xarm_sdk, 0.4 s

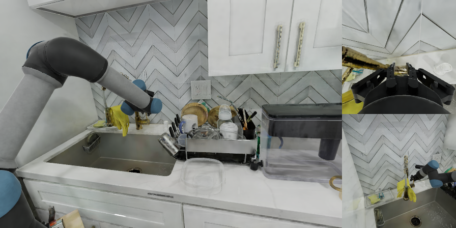R 654 524 122, 33 56 -76, 58 -76 -31, 35. Camera 176 -480 464, 54 78 -32, 81 -59 -9
arm.set_servo_cartesian([654.1, 523.8, 121.5, -158.0, -35.3, 24.3])
arm.set_gripper_position(350)

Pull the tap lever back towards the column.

arm.set_servo_cartesian([605.7, 446.7, 186.8, -158.0, -35.3, 24.3])
arm.set_gripper_position(748)
